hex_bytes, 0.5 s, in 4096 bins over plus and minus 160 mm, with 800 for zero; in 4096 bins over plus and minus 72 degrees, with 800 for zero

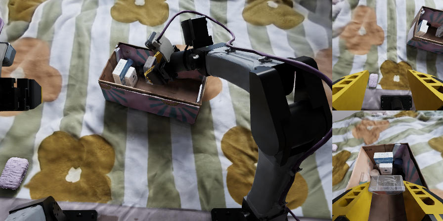R -26 567 435, -78 57 25, 34 5 94, 53. L -314 442 257, 0 88 47, 100 -1 2, 74. Camera 704, 3 89 45, 100 -3 0

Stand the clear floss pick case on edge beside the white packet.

8008018008007FD7FC777800800800800800800386
